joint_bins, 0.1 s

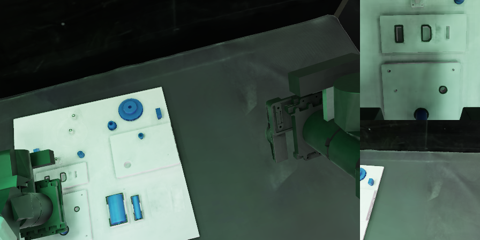R joints 1 72 71 -40 0 0, 340 -244 236, 76 1 -65, 2 -100 0, 73. L joints -5 107 76 -47 0 0, 346 218 53, 21 -2 -98, -9 -100 1, 27. Camera 182 -7 757, 41 -11 -91, -31 -95 -2

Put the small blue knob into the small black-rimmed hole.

128 128 128 128 128 128 253 128 128 132 124 128 128 91
